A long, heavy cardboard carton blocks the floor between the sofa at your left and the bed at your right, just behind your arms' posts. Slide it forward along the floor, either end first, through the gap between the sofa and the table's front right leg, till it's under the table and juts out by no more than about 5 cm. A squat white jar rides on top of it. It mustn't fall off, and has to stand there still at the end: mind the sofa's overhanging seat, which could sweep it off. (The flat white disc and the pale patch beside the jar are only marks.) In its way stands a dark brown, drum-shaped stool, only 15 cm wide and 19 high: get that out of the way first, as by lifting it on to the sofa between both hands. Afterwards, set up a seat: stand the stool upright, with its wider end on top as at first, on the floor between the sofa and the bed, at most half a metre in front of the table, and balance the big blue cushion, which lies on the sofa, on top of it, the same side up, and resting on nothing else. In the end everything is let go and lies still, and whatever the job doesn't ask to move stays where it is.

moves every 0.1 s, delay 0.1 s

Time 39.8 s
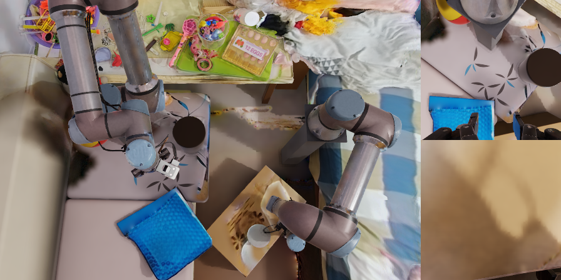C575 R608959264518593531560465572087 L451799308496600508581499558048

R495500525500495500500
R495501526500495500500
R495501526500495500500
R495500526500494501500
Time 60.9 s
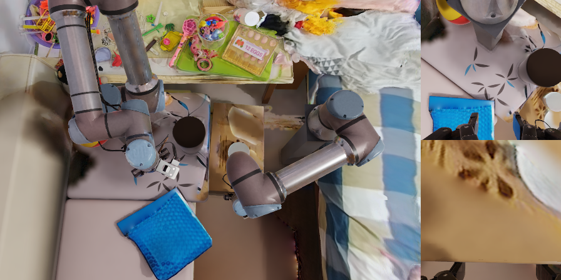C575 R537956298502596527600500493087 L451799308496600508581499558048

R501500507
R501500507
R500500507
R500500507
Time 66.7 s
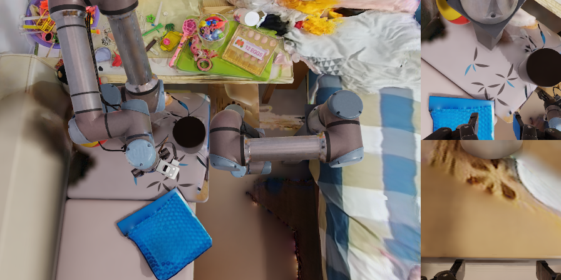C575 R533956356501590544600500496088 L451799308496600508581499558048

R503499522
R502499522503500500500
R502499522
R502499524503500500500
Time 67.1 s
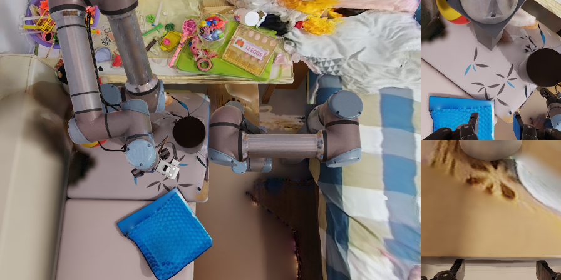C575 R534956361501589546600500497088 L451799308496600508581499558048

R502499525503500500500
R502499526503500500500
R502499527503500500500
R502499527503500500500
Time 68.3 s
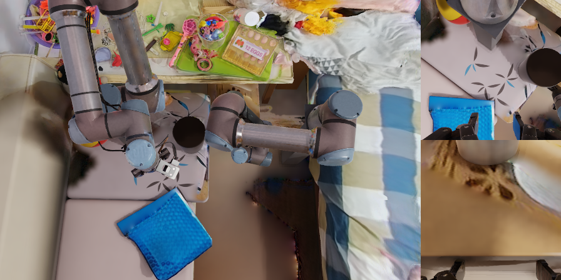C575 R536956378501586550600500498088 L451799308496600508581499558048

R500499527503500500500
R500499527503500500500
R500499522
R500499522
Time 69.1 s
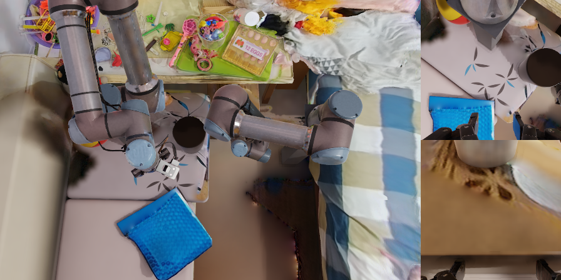C575 R536957388502585553600499498088 L451799308496600508581499558048

R499499527503501500500
R499499527503500500500
R499498527503500500500
R499498522
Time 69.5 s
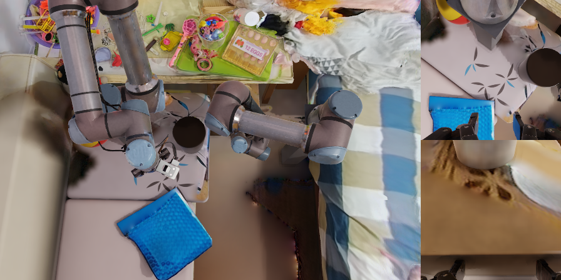C575 R536957394502584555600500498088 L451799308496600508581499558048

R499498522
R499499522503501500500
R499499524503501500500
R498499525503501500500
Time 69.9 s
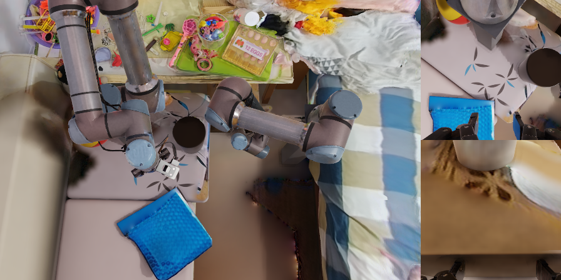C575 R536957399502583556600500498088 L451799308496600508581499558048

R498499527503501500500
R498499527503500500500
R498499527503500501500
R498498527503500501500
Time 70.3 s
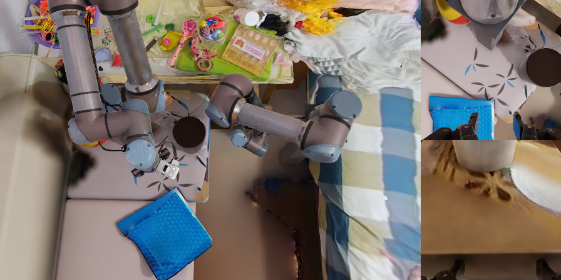C575 R536957405502582558600499497088 L451799308496600508581499558048

R499498522
R498498522503501500500
R498499522
R497499524
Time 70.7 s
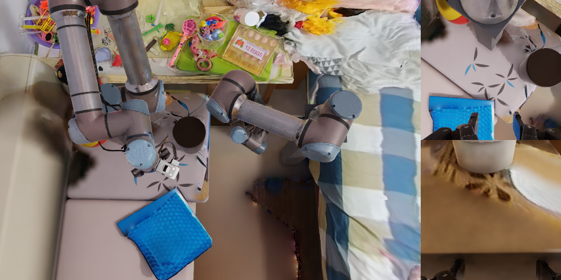C575 R535957410502581559600500498088 L451799308496600508581499558048

R497499526503501500500
R497499527503501500500
R497499527503501501500
R497498527503501501500
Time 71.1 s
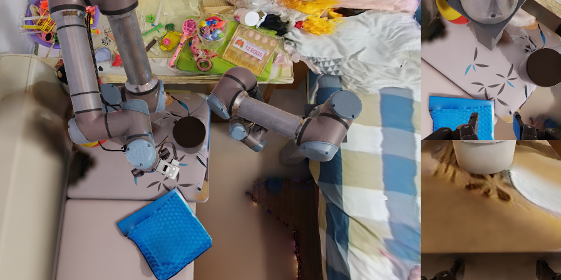C575 R535957416502580560600499497088 L451799308496600508581499558048

R500500500500500500500
hold
R500500495
R500500493
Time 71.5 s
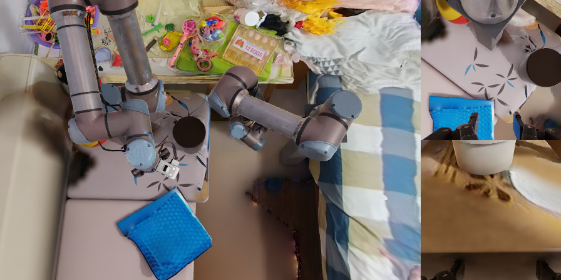C575 R535957418502579561600499497088 L451799308496600508581499558048

R500500495
R500499497
hold
R499499505
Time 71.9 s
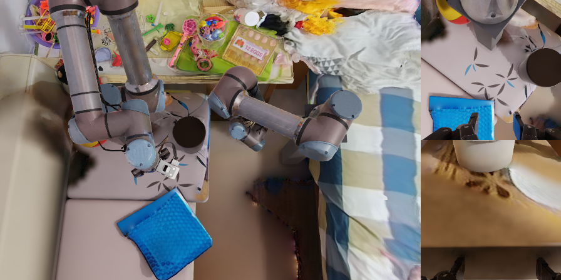C575 R535957416502580561600499497088 L451799308496600508581499558048

R498498512502500500500
R497498518
R496498523503501501500
R496498524503501501500
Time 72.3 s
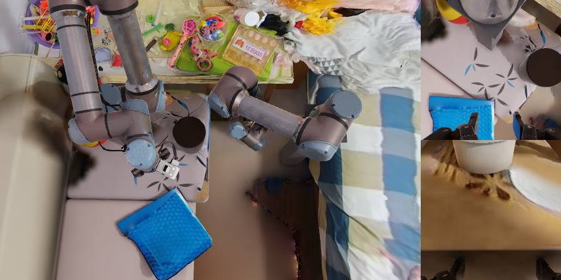C575 R535957418502579561600499497088 L451799308496600508581499558048

R497498524503501501500
R498498521
R498498520
R498499518
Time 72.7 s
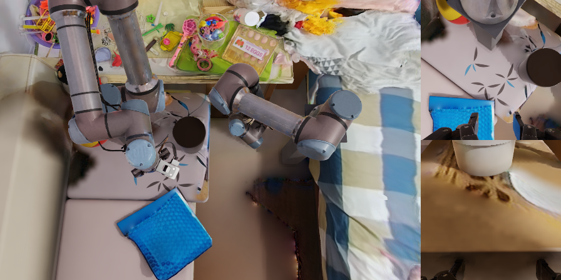C575 R534957423502578563600499497088 L451799308496600508581499558048

R498499517
R498499516
R498499515
R498499515
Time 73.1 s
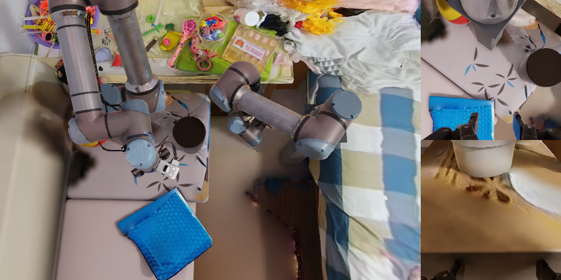C575 R534956426502578563600500497088 L451799308496600508581499558048

R497499514501501500500
R497499513
R497499512
R497498512
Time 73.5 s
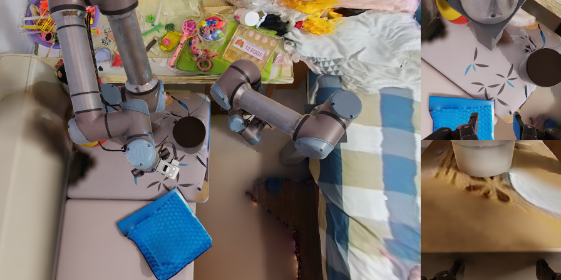C575 R534957429503578563600499497088 L451799308496600508581499558048

R497498511
R497498511
R497498510
R497498509
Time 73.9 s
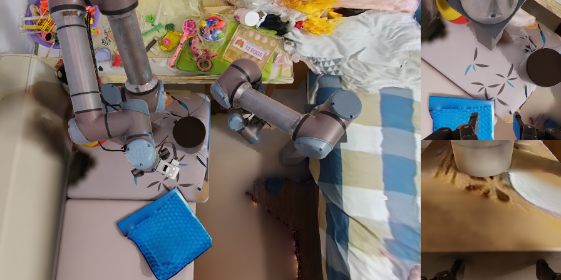C575 R534957431503577563600499496088 L451799308496600508581499558048

R497498509
R497498508
R498498508
R498498508
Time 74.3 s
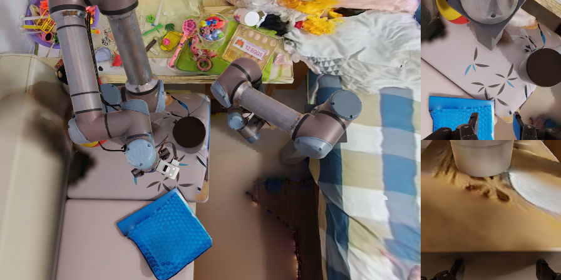C575 R533957432503577563600499496088 L451799308496600508581499558048

R498498508
R497498508
R497498508
R497498508
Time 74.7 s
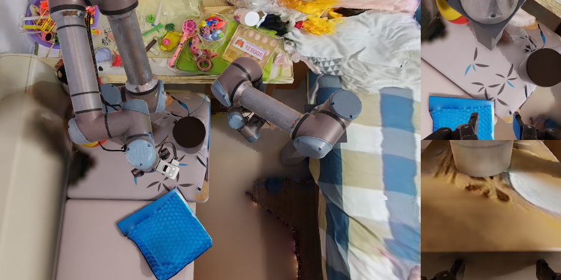C575 R533957433503577563600499496088 L451799308496600508581499558048

R497498508
R498497507
R498497506
R498497506
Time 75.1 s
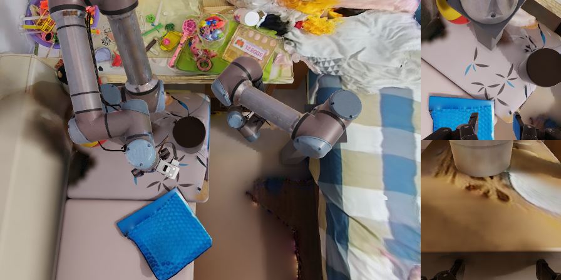C575 R533957434503578563600499496088 L451799308496600508581499558048

R498497505
R498498505
R498498504
R498498504
R498498504
R498498504
R497480489
R497463475
R494443465497500501500
R492431460492498500500
R490422461486497500461
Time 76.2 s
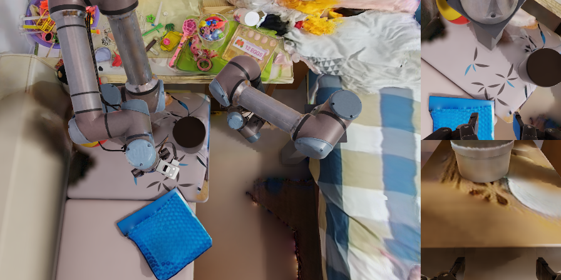C575 R532950429503578563600499496088 L451799308496600508581499558048

R487417463480496500461
R490436472483497500461
R489434474481497500490
R489432474480497500473
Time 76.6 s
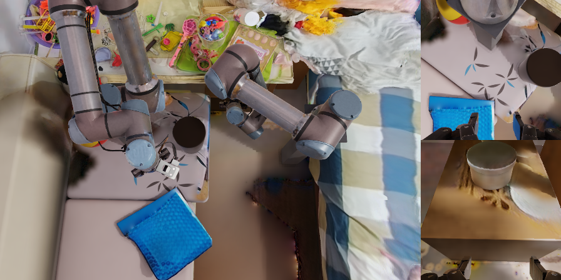C575 R529932421502585552600499499067 L451799308496600508581499558048

R480428472476496500488
R471425469474495500500
R462426467471495500500
R455427465470495499500
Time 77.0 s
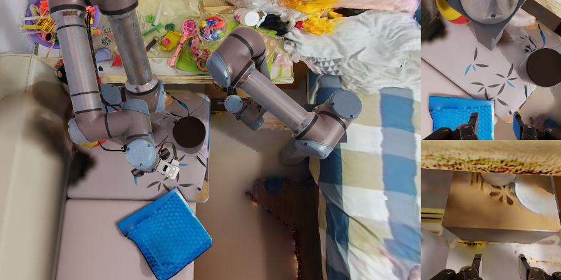C575 R525915414500594535600499502048 L451799308496600508581499558048

R464445473477496500500
R461445472477496500500
R458444472477495500500
R452440469475495500500
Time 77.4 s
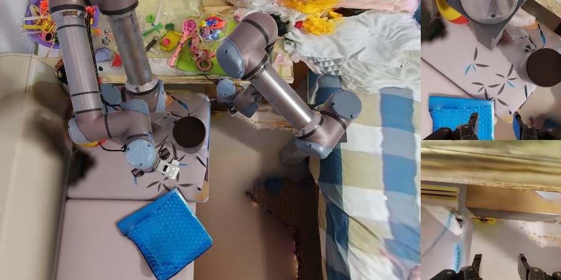C575 R515901407500599514600499506048 L451799308496600508581499558048

R447435467474495500500
R458448474480496500500
R456447473482497500500
R454446472484497500500
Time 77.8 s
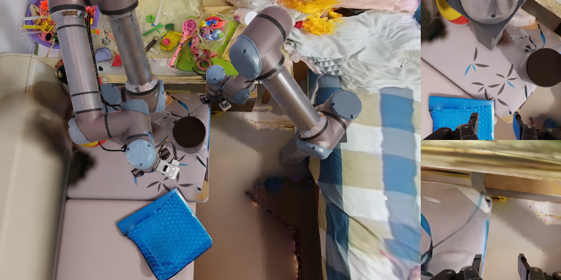C575 R504887400500600494599501510048 L451799308496600508581499558048

R449442469484497500500
R444437467483497500500
R456450474487498500500
R455449473486497500500
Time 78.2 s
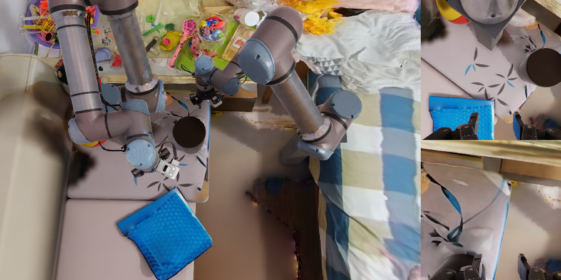C575 R493874393501598480599502513048 L451799308496600508581499558048

R454447472486497500500
R449442469485497500500
R444437467484497500500
R456450474487498500500
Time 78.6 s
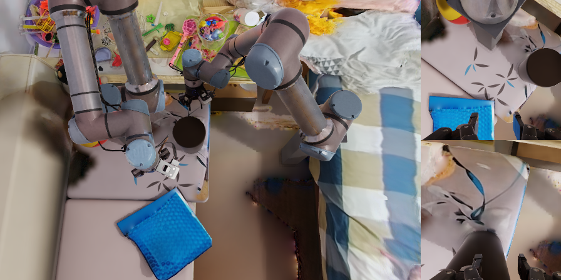C575 R482862386502595469599503515048 L451799308496600508581499558048

R469464482491498500500
R482478490495499501500
R490488495
R494494498
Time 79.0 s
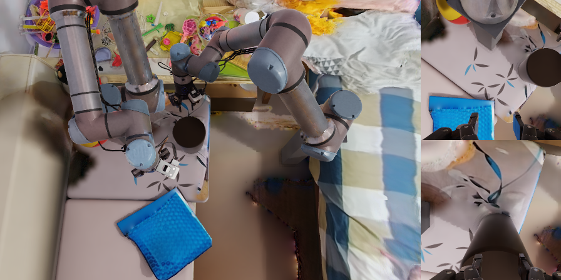C575 R473853381502592460599504516048 L451799308496600508581499558048

R496496500
R497498500
R499499501
hold
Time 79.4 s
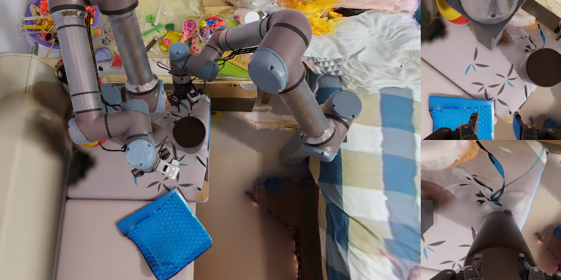C575 R472852380502591460599505516048 L451799308496600508581499558048

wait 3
L503503499501501500500
L509511498501503500500
L518523498502506500500
L528538499503509501500
L538555503504512501500
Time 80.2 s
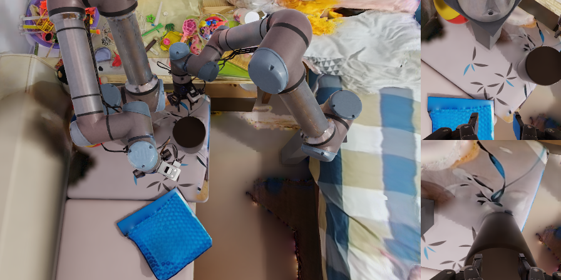C575 R472852381501592460599505516048 L453801308496600508583499556048

L547570510505514502500
L552582520506517503500
L554591532507518504500
L552595545507519505500
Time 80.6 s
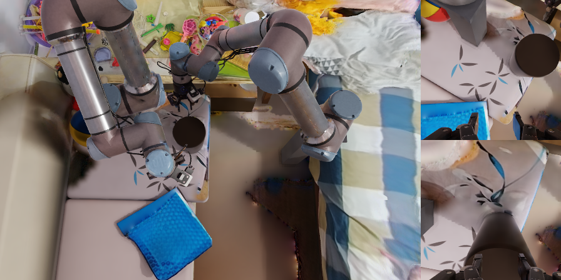C575 R472852381501592460599505516048 L463816309496599513589498546048

L547596556507519506500
L539592564507519507500
L530585567506518508500
L520574565505516508500
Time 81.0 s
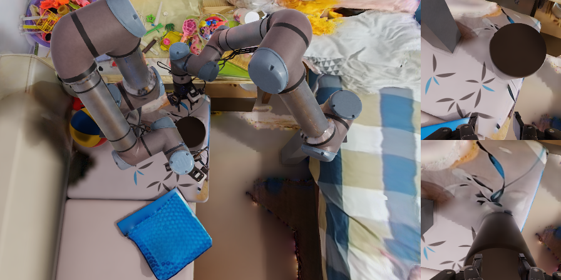C575 R472852381502592460599505516048 L475839320494598519595500532048

L513561558504513507500
L507544545503510505500
L503529530502506504500
L501516518501504502500
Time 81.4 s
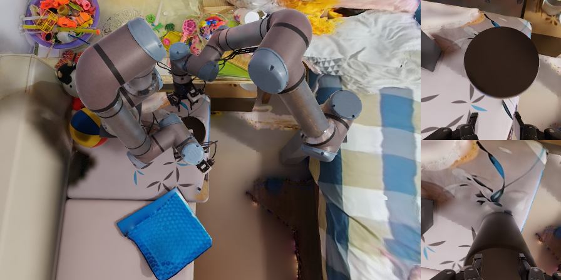C575 R472852381502592460599505516048 L480855334491597524598504520048

L500509510
L500504505
L500502503
L500501502
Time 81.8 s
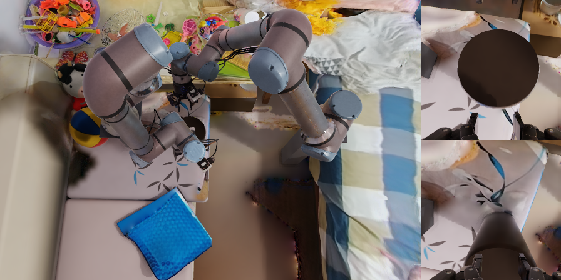C575 R472852381501592460599505516048 L480857337490596525598505518048

hold
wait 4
R500504500 L500501499
R500508499 L500503499
R500511499 L500504499
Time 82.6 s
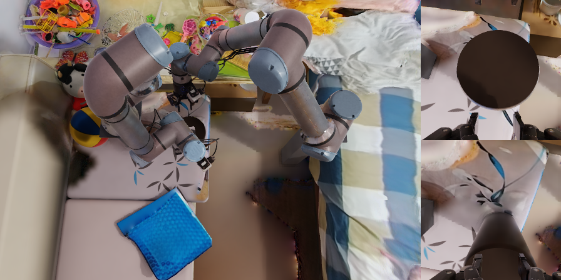C575 R472852381501592460599505516048 L480858338490596525598505518048

R501513499 L500505499
R501515499 L500505499
R502515499 L500505499
R502516499 L500505499
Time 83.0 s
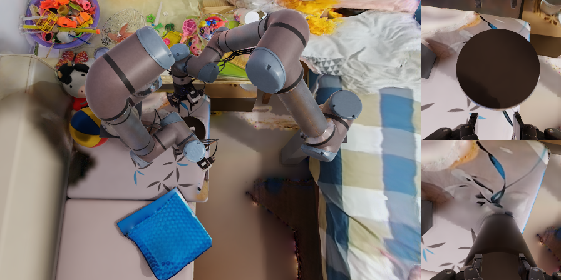C575 R472855381501592460599506516048 L480859338490596525598505518048

R502516499 L500506499
R502516499 L500506499
R502516499 L500506499
R502516499 L500507498
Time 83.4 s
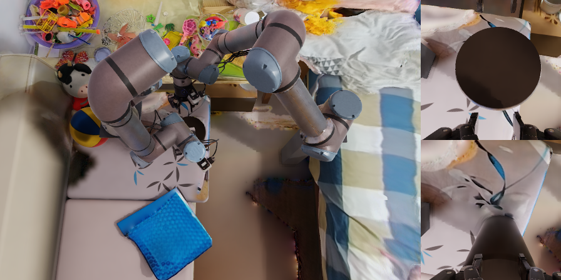C575 R472858381501592460599506516048 L480860338490596525598505518048

R502513499 L500506498
R502513499 L501508498
R502513499 L501509498
R501513500 L501511498
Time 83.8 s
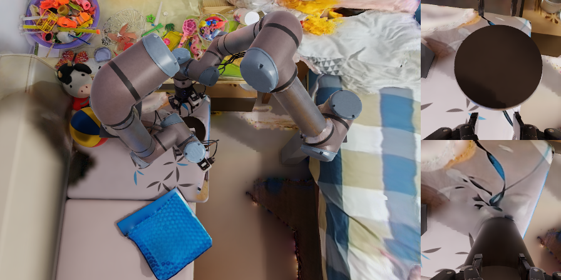C575 R473862380501592460599506516048 L480862338490596525598505518048

R501514500 L501512498
R501514499 L501513498
R501514500 L501513498
R501514500 L501513498
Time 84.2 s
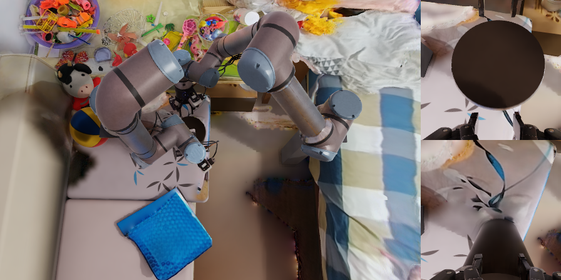C575 R473865380501592460599505516048 L480865337490596525598505518048

R500514500 L500514498
R500514500 L500514499
R500513500 L500514499
R500510500 L500510499
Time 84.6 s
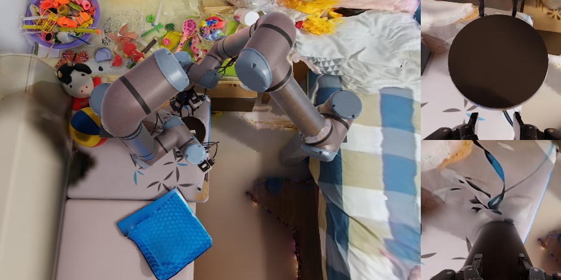C575 R473868380501592460599505516048 L480868337490596525598505518048

R500510500 L500510499
R500509499 L500509499
R500508499 L500508499
R500508499 L500508499
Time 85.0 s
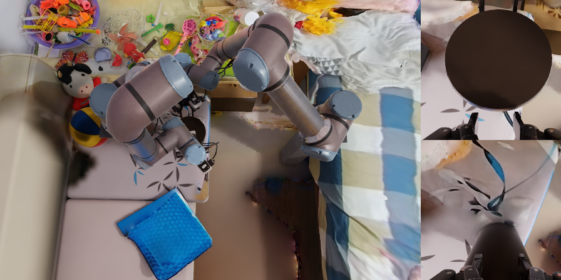C575 R473871380501592460599505516048 L480870337490596525598505518048

R500508499 L500508500
R500508499 L500508500
R500507499 L500507500
R500506499 L500506500
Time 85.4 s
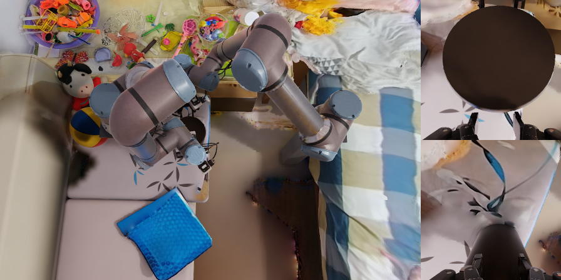C575 R473873380501592460599505516048 L480872337490596525598505518048

R500506499 L501506500
R500506498 L501506501
R500505498 L501505501
R500505498 L500505501
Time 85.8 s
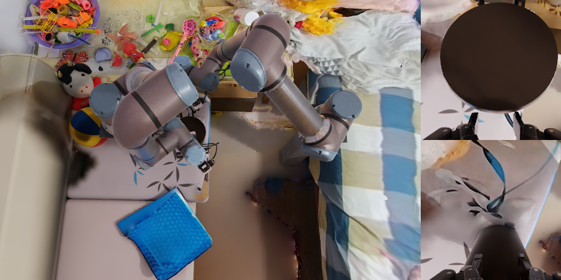C575 R473874380501592460599505516048 L480874338490596525598505518048

R500504498 L500504502
R501503497 L500503502
R501502497 L500502503
R501502496 L499502503
